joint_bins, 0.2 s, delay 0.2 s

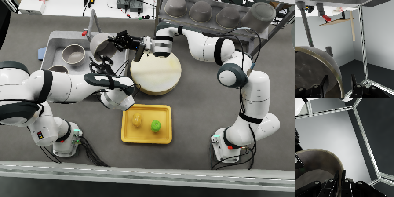R joints 22 44 33 -85 117 117 141, 437 220 433, -13 91 38, 33 -32 89, 9. L joints -61 -2 -10 -146 78 74 43, 374 312 360, 78 61 12, -63 77 13, 47. Camera -190 7 1220, 35 0 -94, 4 -100 1

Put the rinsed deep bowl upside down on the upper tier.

128 128 128 127 128 128 128 1 125 132 124 131 123 123 127 131
